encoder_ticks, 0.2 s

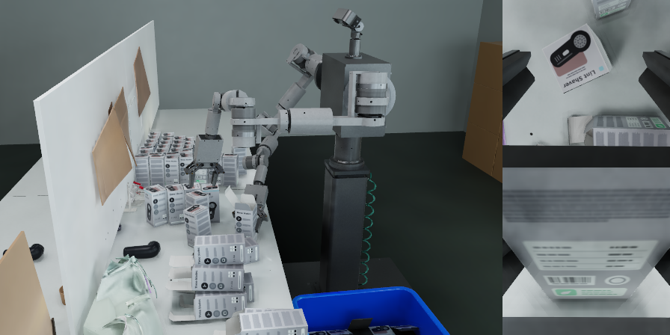R joints 125 -80 -145 -73 50 24 -14, 353 76 52, 29 79 -53, 94 -35 -1, 69. L joints -1 72 4 -83 -83 66 -12, 521 78 250, 17 -19 -97, -95 -28 -12, 74. Camera 502 1778 935, -9 -94 -34, -100 10 0
3470,1135,402,1219,2614,2318,1888,69,2035,2872,2097,1099,1104,2794,1911,74

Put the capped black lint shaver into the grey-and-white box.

3470,1135,402,1219,2614,2318,1888,65,2092,2895,2070,1149,1217,2769,1791,74
